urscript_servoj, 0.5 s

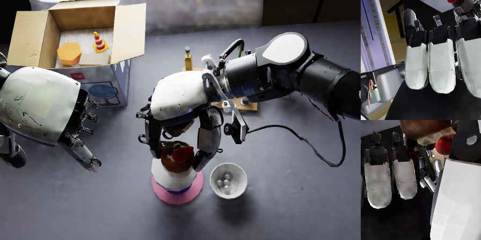R joints -17 -88 92 -101 50 46, 384 46 116, -81 28 -51, -33 -94 1, 52, tips 39 109 70, 43 33 76, 22 73 5, 37 71 -9, 48 71 -25. L joints -3 -52 84 116 -92 -31, 347 214 204, -71 6 -71, -7 -100 -1, 88, tips 39 -131 73, 40 -16 78, 22 -72 11, 34 -72 -3, 47 -70 -18. Camera 136 -7 712, 47 7 -88, 1 -100 -8
servoj([-0.2979, -1.5338, 1.5995, -1.7581, 0.8743, 0.8111]) # right
rq_move(113) # right
set_thumb([0.039, 0.109, 0.070]) # right
set_index([0.043, 0.033, 0.076]) # right
set_middle([0.022, 0.073, 0.005]) # right
set_ring([0.037, 0.071, -0.009]) # right
set_little([0.048, 0.071, -0.025]) # right
servoj([-0.0478, -0.9064, 1.4723, 2.0268, -1.5992, -0.5383]) # left
rq_move(14) # left
set_thumb([0.039, -0.131, 0.073]) # left
set_index([0.040, -0.016, 0.078]) # left
set_middle([0.022, -0.072, 0.011]) # left
set_ring([0.034, -0.072, -0.003]) # left
set_little([0.047, -0.070, -0.018]) # left

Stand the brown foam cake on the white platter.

servoj([-0.3204, -1.6126, 1.6933, -1.7415, 0.9199, 0.7758]) # right
rq_move(149) # right
rq_move(1) # left
set_index([0.040, -0.017, 0.078]) # left
